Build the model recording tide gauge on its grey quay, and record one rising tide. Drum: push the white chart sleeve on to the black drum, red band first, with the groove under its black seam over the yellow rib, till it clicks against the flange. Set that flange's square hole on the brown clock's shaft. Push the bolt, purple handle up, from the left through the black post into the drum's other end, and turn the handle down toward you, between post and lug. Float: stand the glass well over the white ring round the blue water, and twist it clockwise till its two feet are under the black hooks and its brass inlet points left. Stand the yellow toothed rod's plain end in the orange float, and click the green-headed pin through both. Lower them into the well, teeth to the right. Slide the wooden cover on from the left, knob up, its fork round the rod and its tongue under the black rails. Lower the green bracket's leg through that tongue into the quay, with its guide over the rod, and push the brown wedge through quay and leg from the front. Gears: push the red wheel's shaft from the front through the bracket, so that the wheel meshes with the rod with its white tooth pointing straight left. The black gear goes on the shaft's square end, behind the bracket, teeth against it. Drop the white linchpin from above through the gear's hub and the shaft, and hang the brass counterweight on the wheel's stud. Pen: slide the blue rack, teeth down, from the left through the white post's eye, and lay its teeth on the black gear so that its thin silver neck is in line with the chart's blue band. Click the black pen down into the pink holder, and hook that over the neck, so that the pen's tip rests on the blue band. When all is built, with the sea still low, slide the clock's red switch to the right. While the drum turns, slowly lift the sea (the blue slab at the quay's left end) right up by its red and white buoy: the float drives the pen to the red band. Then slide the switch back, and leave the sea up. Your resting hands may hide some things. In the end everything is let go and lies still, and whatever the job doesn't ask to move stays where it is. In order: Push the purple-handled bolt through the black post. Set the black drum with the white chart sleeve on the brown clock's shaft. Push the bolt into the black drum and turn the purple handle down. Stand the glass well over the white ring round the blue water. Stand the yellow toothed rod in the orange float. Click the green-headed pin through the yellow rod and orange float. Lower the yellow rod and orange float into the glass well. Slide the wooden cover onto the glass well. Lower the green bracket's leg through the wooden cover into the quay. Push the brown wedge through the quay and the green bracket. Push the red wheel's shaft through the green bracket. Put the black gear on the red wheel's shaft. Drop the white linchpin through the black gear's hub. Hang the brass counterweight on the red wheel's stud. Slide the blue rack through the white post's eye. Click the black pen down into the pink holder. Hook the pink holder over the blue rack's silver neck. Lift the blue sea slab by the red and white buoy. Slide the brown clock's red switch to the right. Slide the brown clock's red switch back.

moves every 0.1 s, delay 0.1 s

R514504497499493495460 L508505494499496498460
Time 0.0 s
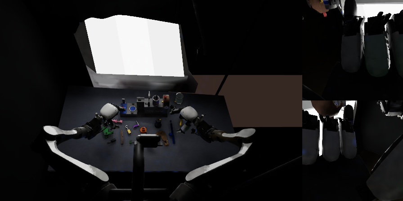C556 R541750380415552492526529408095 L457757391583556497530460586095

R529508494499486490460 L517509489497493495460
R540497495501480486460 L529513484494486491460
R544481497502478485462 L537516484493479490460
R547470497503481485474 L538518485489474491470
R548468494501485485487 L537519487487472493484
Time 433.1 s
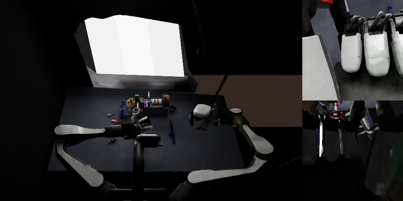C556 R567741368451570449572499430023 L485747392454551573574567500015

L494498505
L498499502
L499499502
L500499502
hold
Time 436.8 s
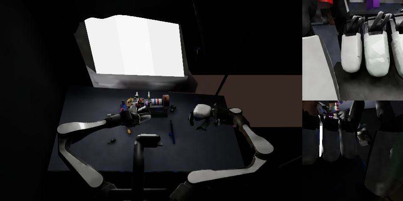C556 R567741368451570449572499430023 L483746410455550574574567500015

L499498506
L499498504
L500500500
hold
hold
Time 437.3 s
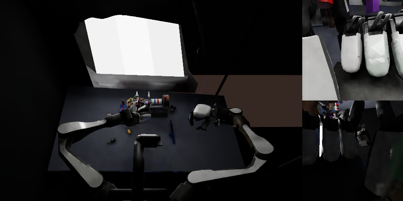C556 R567741368451570449572499430023 L483746411455550574574567500015

hold
hold
L501499500500501500521
L501499500499500500521
L500500499499500500514
L500500499499500500509
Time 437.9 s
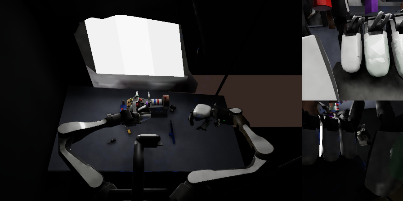C556 R567741368451570449572499430024 L484746411455550574574567500021

L499501499499500500507
L500501499500500500505
L500500499500500500505
hold
hold
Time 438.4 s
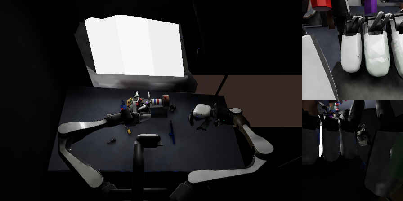C556 R567741368451570449572499430024 L484746411455550574574567500025

hold
R489498504501506500539 L506493489
R478496508502511500539 L512486479
R463498516503517498530 L515478482494496494500
R455502524504522497517 L513474490488491487500
R456505536507527495511 L499477500482486481500
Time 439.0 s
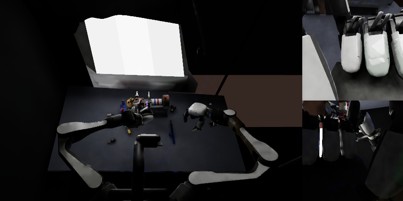C556 R558741373443572460557499418053 L487742404454558567578563499025

R459508541506529495507 L486482506478483478500
R469514551510531494506 L475491503476481477500
R477518556512531493505 L469495499475481478500
R487528561516531493500 L466501491474482478500
R492539563517531492500 L465504487473482477500
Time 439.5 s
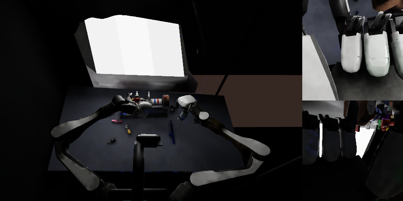C556 R546747398440580505505510401058 L482737401471593523596530501026

R499551549515524490500 L461507483473481478500
R500556535512519491500 L457509480473480478500
R499553520507511492500 L451509476473479479500
R495545513504506495500 L445510473473477480500
R494526506502502497500 L436509469474475483500
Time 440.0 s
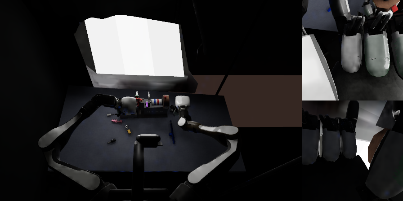C556 R548768417459581541474532409058 L468740389511595472597496524026

R497511501 L428508466475473486500
R500502500 L426505464478473491500
R502500501 L426503464480474496500
L438500468485479500500
L449498471488484503500
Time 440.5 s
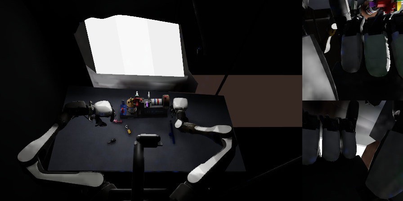C556 R547772418461582542474534410058 L440742374546573450578494562026

L470498482494491503500
L486499492498497502500
L497499497
hold
hold
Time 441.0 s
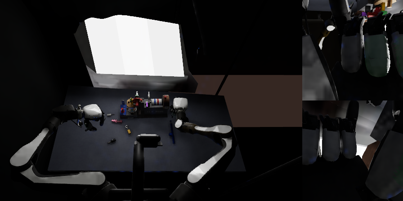C556 R547772418461582542473534410058 L429741368549571450571501571026

hold
R497505503500500500496
R495509504
R494510504
R493508501
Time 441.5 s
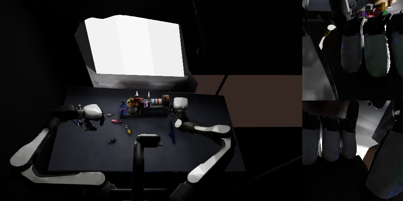C556 R547773420461581543473535410058 L429741368549571450571501571026

R494506501
R495506502
R496507503
R496506501
R496506501
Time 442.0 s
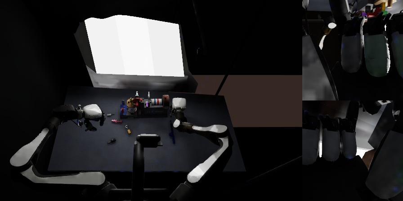C556 R545776421461581543473535410058 L429741368549571450571501571026

R496506502
R497504501499500501488
R497503500499500501488
R498501500499499500492
hold
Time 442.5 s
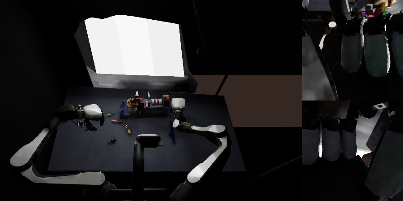C556 R544778422461581543473534410050 L429741368549571450571501571026

hold
hold
hold
R500500500500500500486
R500500500500500500486
R500500500500500500491
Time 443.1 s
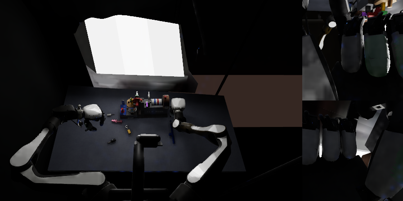C556 R544778421461582542473534410046 L429741368549571450571501571026

R500500500500500500492
R500500500500500500492
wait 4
R506486497 L510496498497496497507
R513472494500501501490 L520491497494492494507
R526461493496505509490 L534486494489487490506
R537457494491510517490 L542483492485483488505
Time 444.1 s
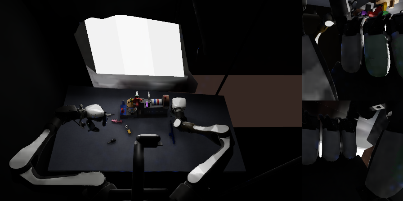C556 R545773419458582540472530409045 L435739366558563448565504576028

R545460490489520521490 L544486493482479489500
R546463487489528523490 L544491495480477490500
R527486477483531518490 L541498499481477492500
R509506469477530512490 L539504500481478493500
R480519456470522509490 L536509504482478493500
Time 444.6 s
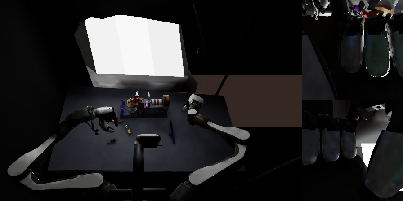C556 R564761411452577541433497426045 L456733364587530461531527591029

R462523448466515507490 L534513506484478492500
R450515448466506507490 L532516506486480491500
R446506449468499507490 L530518504486482489500
R448495457473494508490 L530518502486484486500
R452489462477492508490 L530517500486485484500
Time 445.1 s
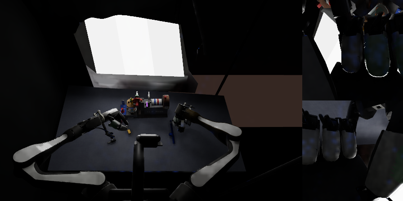C556 R546769386447585500426453452045 L471737368600503494503550587029

R452481465479489510490 L527515496486488481500
R469486480488492507490 L517513492492496487500
R468484481488491508490 L518515488491498486500
R459472473485484514490 L520512487485495478500
R448459469482480520490 L521510484481494472500
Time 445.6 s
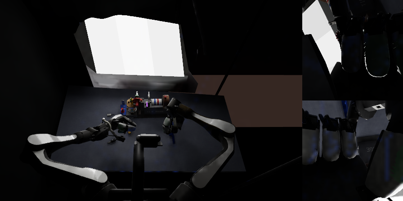C556 R528761371439571465443430458045 L482740367594472517507567574029

R442449478488476526490 L518510479479498470500
R444445487493476529490 L515508478476499468500
R451446504501480531490 L511507480476501468500
R457449516506483532490 L508505482475503468500
R471464529510491526490 L507504485475505468500
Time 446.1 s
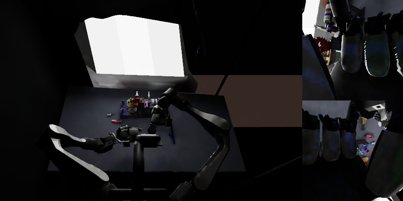C556 R504737363438535430500410456045 L487739361565437542546577544029

R483477537511498519490 L506504488475505468500
R493490525507501510490 L509502493476508468500
R498496510502502503490 L511499496477510467500
L517496500479513468500
L522493503481515467500
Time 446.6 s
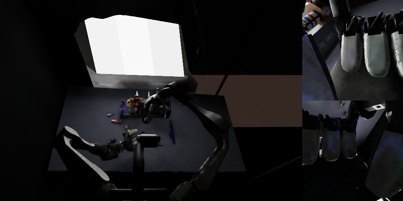C556 R499730374435530430521419445045 L490738359535435568586550504029

R498499499 L521487513490510478500
R498499499 L518482520497505489500
L510486515500502496500
L502493508
hold
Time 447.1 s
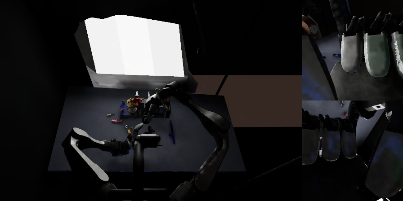C556 R499729374435530430521419445045 L498732364527437573596524486029

hold
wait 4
L501496505
L502491511
L502489512
L501489511
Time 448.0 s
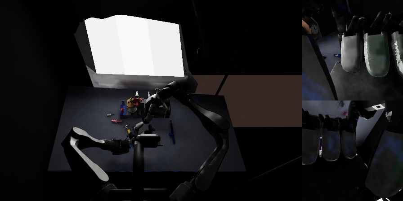C556 R498729374435530430521419445045 L498731367527438574596525485029

L501492508
L501494506
L501495505501500500496
L501495505
L500496504501500500492
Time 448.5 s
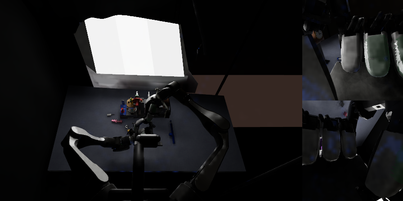C556 R498729374435530430521419445045 L499728370527437573596525486029

L500498502501500500493
L500499501501500500495
hold
hold
hold
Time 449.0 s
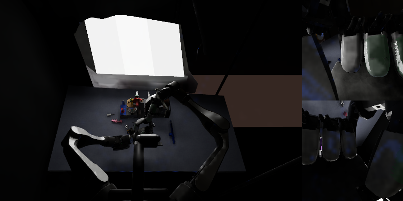C556 R498729374435530430521419445045 L499728370528437572596525486025

hold
L500499500500500500487
L500499500500500500487
L500499500500500500489
L500499500500500500489
L500500500500500500489
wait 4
R501500500500500500519
R500500500500500500519
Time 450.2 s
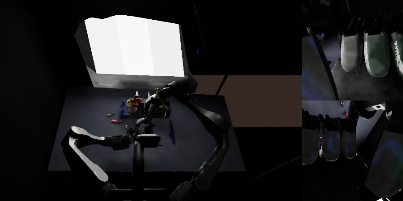C556 R498729374435530430521419445045 L499727370528437572596526486024

R500500500500500500513
R500500500500500500507
R500500500500500500506
R500500500500500500505
R500500500500500500505
R501500500500500500505
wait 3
R508496508
R517493517
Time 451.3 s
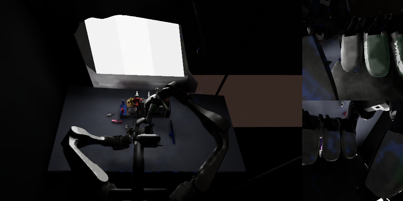C556 R499729374435529430522419446052 L499727370528436572596526486024

R521494525496511500500 L496492505504497506490
R521497528493521499500 L492484509508493512490
R514503522491530500460 L484468512516489518490
R506505517491536502460 L479457513522487521490
R506507513491537503460 L477448505530487521490
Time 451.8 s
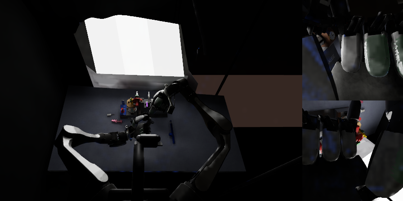C556 R504727384415521452506413451036 L497721373534432565590544499024

R506507511491536504476 L478444498535488520490
R508508510491536505491 L483447490538491517490
R509508510491536506500 L486451484540494514490
R512511506491535507500 L490460482540497511490
R513514503491535507500 L494467480541498509490
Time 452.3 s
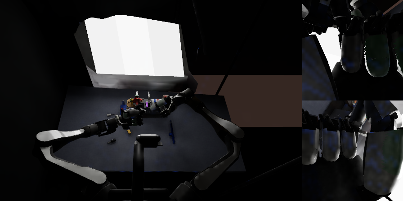C556 R504729392402507516488405472000 L491699368550416520572553544024

R516523496488534506500 L496477482541499507490
R517531490487533505500 L498482483540501506490
R516535485488526502500 L501490487540502506490
R514536481489518500500 L502495490541503505490
R502522490494509500500 L503502496540503505490
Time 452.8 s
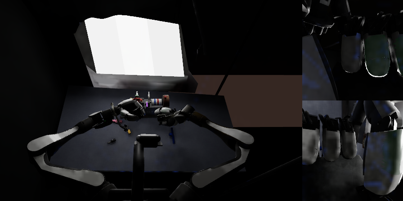C556 R511742391427508567490400501000 L491692358561432459568519571024

R491509498 L503506500541503505490
R485501505 L504510507540502506490
R482501505 L505512513540502506490
R482502506 L505515520540502507490
R481502506 L506517525540502507490
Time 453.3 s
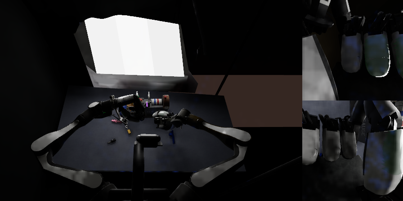C556 R507746390430511571490401505000 L492699361565485425571475566024

R480502506 L507518534540502508490
R479502506 L507518539539501508490
R478502506 L507517546539501509490
R477502506 L507517550538501510490
R476503506 L506517559538500512490
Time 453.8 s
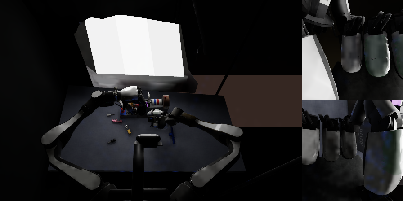C556 R499747393430511571490401505000 L493711380561549437578449536024

R476503507 L505517563537499513490
R475503507 L503516568536498515490
R475503507 L501516570535497517490
R475502506 L497519571532496518490
R476502506 L494522570529496519490
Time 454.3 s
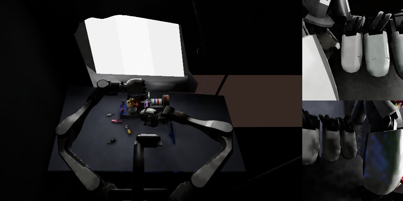C556 R488749396430511571490401505000 L492720413542590488591458507024

R479502506 L488527567525495521490
R482502505 L484532564522493522490
R486501506 L484533550516493519490
R489501507500499500500 L485534538510494516490
R494500509 L493534519501497510490
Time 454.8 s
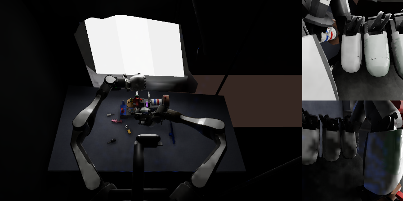C556 R480750398429511570490401505000 L482733444509595530599489505024

R497499510 L501533504495499504490
R499499509 L506527497495501501490
R499499508 L506522496495501500490
R499499505 L503513498
R500499503 L501505500
